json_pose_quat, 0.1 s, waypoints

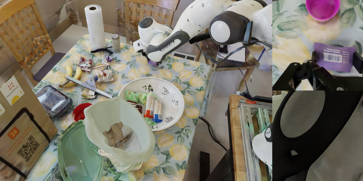R 538 -508 30, -12 -31 -94, -92 39 -1, 66. Camera 441 465 902, 13 -63 -76, -98 -21 0
{"arm": {"position": [0.538, -0.508, 0.030], "rotation": [0.138, 0.546, -0.821, 0.096], "gripper": 0.066}}

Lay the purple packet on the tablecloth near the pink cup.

{"arm": {"position": [0.538, -0.518, 0.018], "rotation": [0.127, 0.554, -0.817, 0.099], "gripper": 0.056}}
